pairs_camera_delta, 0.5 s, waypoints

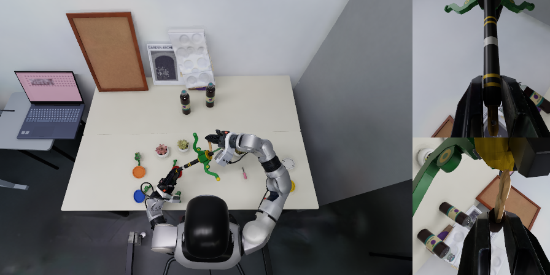R 9 4 806, -78 -8 62, -57 -34 -75, 12. L -120 135 855, 57 -79 -20, 62 25 74, 15. Camera 1030, 1 -44 -90

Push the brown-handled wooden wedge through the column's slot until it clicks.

R: position x=-3 y=-2 z=-6 rotation rx=+2.9 ry=+2.1 rz=-3.1 grip=-12 | L: position x=+0 y=+0 z=+0 rotation rx=+0.0 ry=+0.1 rz=-0.1 grip=-15
